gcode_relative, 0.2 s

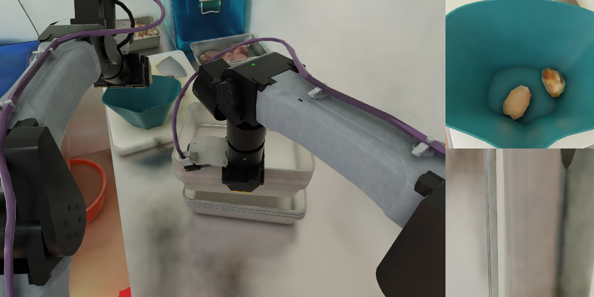R 374 22 153, 19 1 -98, 98 -8 19, 12. L 594 266 232, 75 5 -66, 6 -100 0, 56. Camera 20 52 595, 70 1 -71, 1 -100 0

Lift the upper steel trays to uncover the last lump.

T1 G91 G1 X-22.6 Y-13.7 Z-17.8 A-1.9 B4.0 C0.3 S0.0
T2 G91 G1 X0.0 Y0.0 Z0.0 A0.0 B0.0 C0.0 S56.0
